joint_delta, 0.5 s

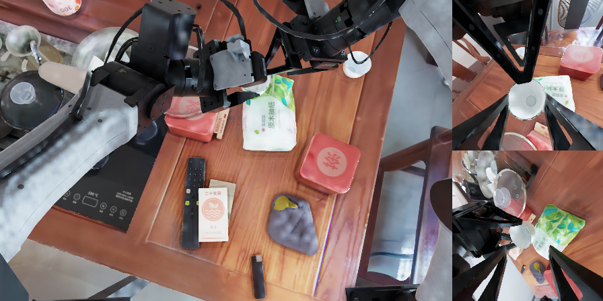R joints 18 131 132 -83 -35 3, 417 -77 172, -6 59 -81, 28 -77 -58, 66. L joints -28 114 83 -11 38 45, 412 -28 146, 23 -82 -53, -96 -12 -24, 54. Camera 163 30 626, 25 -3 -97, -4 -100 2

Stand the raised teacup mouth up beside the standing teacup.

R501498493506503501500 L501495495499499498496
